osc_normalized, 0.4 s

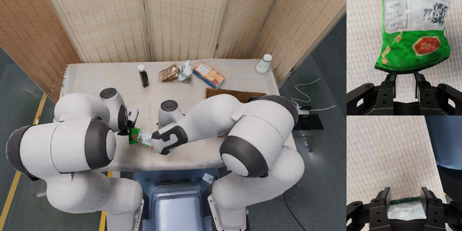R 273 37 83, -11 6 -99, -94 32 13, 40. L 352 246 89, -7 -5 -100, -97 23 6, 21. Camera -106 22 1108, 47 -2 -88, -4 -100 0

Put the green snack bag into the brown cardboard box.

[0.053, -0.232, 0.132, -0.004, -0.005, -0.023, 0.06, 0.065, -0.237, 0.128, -0.004, -0.008, -0.031, 0.50]
